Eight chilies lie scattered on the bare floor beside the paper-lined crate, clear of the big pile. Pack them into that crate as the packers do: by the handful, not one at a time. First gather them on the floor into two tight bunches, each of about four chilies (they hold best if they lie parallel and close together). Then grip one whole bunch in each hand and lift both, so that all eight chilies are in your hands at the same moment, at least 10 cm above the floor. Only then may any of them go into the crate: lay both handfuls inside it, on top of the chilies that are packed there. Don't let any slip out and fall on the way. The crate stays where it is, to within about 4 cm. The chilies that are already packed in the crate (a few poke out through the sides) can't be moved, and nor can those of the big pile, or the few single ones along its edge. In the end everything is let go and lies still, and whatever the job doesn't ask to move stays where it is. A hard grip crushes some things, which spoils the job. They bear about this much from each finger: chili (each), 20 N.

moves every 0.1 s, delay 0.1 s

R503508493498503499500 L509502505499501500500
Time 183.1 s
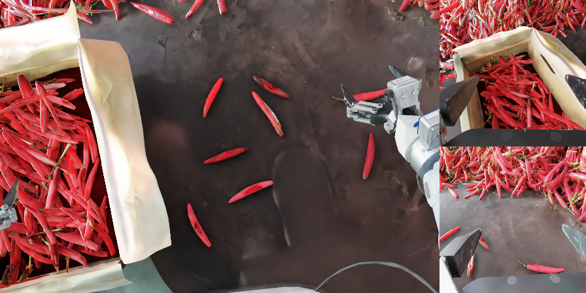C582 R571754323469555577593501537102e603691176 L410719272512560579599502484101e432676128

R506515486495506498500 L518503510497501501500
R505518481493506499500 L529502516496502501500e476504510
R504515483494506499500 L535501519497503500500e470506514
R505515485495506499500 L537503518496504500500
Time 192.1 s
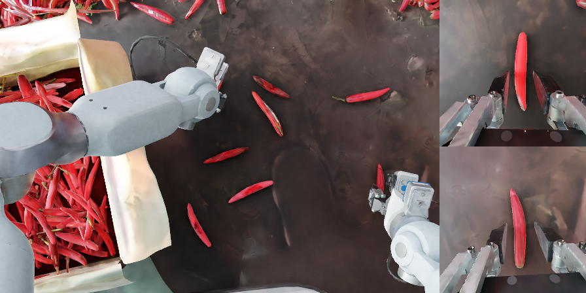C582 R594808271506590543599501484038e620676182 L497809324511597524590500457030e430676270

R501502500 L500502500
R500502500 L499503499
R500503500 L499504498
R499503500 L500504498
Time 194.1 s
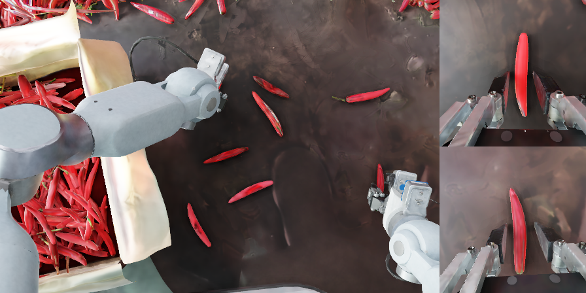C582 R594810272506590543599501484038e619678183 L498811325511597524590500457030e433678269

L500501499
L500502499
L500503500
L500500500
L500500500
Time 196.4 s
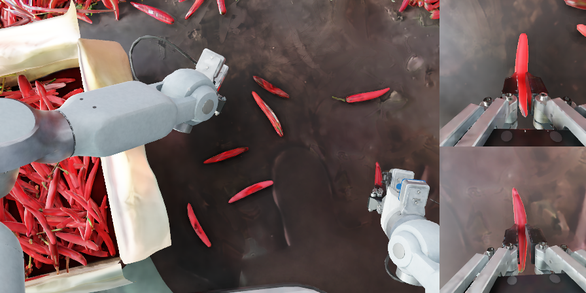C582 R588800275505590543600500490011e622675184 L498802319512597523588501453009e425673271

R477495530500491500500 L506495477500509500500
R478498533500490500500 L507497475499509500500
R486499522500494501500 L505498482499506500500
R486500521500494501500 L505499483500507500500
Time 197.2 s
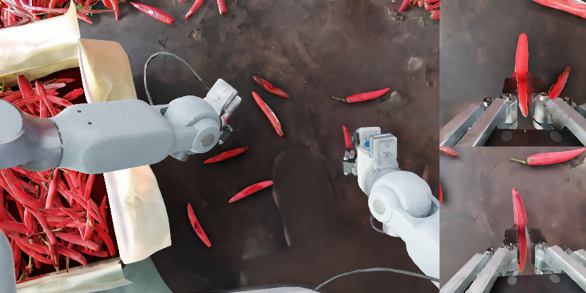C582 R572799295494590543599500515011e620683199 L503800304516597520575501434009e421670271

R483500527501492500500e503503532 L505500478499509499500
R484500526500490500500 L505500479499509500500
R482501528500488499500 L505501477500511500500
R487499524500491499500 L506500480500509500500
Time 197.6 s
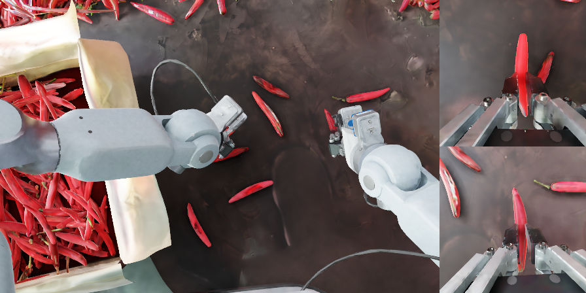C582 R564799306488590542596499529011e619685211 L505800296519597518566501425009e421669272

R484501523500491500500e500499531 L506500480500510500500
R482502526500488500500e500497537 L507500479500512500500
R483499531501486500500 L506501475499514500500
R486500529500486499500 L506500476499514500500
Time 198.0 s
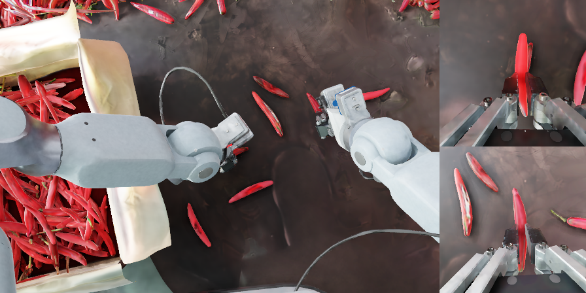C582 R556799316480590539590500545011e618685223 L508800289522597514553501415009e422667273

R485501525499486499500 L504500479500512500500
R484500524500486500500e495494536 L504500480500511500500
R487501521500486500500e496491535 L504500481499506500500
R491501518500487499500 L505500484
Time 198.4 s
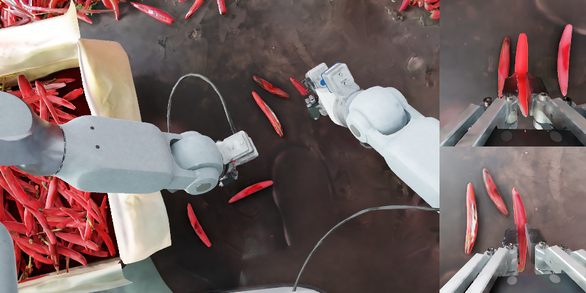C582 R549799325472590534578500562011e615684235 L509800282523597512541501409009e424666274

R497501513500492499500 L503500489
R494501509500492500500 L503501488
R494501508500491500500 L502501490
R494500510500492500500e497492520 L503501488
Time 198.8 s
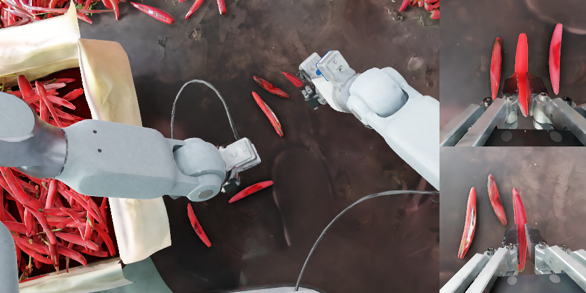C582 R547799329469590530569500572011e614682243 L510800280523597512541501409009e424667274

R497500506500496500500e499492515 L502500492
R498500505500495499500 L502500492
R498501504500493499500 L502500493
R497500507501492500500 L502500492
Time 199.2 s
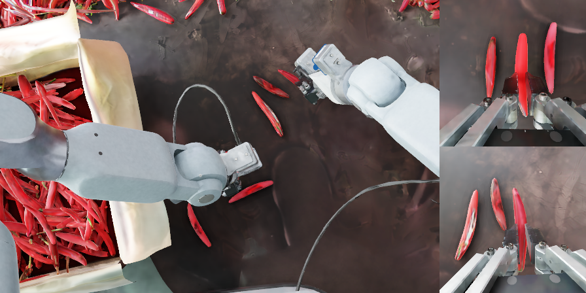C582 R546799331467590527563499578011e613680248 L510800278523597511541501409009e424667274

R496500504500493501500 L502500493
R497501504500493500500 L502500492
R497501506500491500500 L502501492e504499502
R497500504500494500500 L502501493e504499502
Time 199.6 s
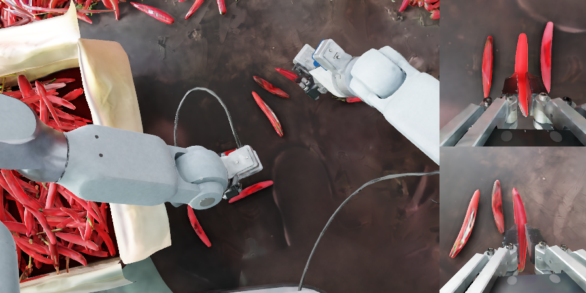C582 R544799332463590523553500585011e611679251 L511800276523597511541500409009e425667274

R501500503 L501500496
hold
L500500498
hold
L500500498
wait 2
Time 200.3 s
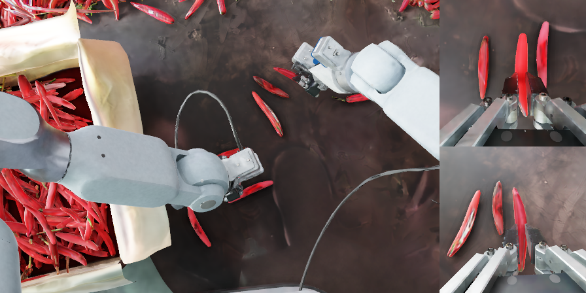C582 R544799333463590523552500585011e610678253 L511800275523597511541500409009e426667274

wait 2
R492502499 L504504498
R485504499 L508509497
R478512499 L512515496
R477518500 L512519496500501500500
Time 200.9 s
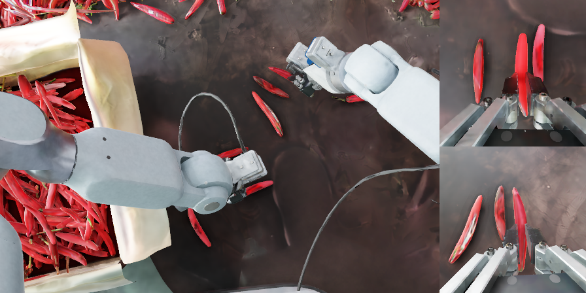C582 R539800333463590523552499585011e607681254 L514803274524597511541500409009e428670273

R484521502 L509519498
R492521504 L504518501e506517491
R499516503 L502514503e502515491
R499511502 L501510501
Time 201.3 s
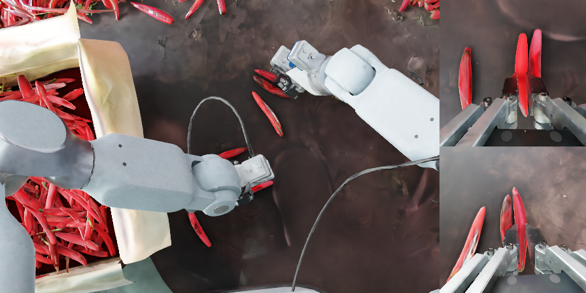C582 R534808334463590523552499585011e601685256 L518809274524597510539500408009e432674272

R500505501500500500509 L500506502500499500509
R500502500500500500509 L500503501501499500509
R504491497500500500507 L498492499501500500507
R508481494 L496483498
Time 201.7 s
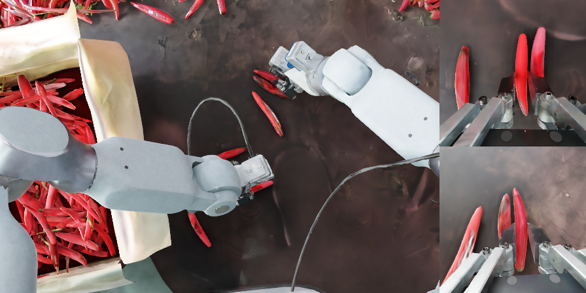C582 R534808334464590523552499585019e601684256 L517810274524596511540501408017e431675271

R521480493499498500525 L495482502499502500527
R528484492499495500525 L495487505500503500527
R535486493500494499518 L493489508500504500519e492489504
R524491495500496499500 L493494503500503501505
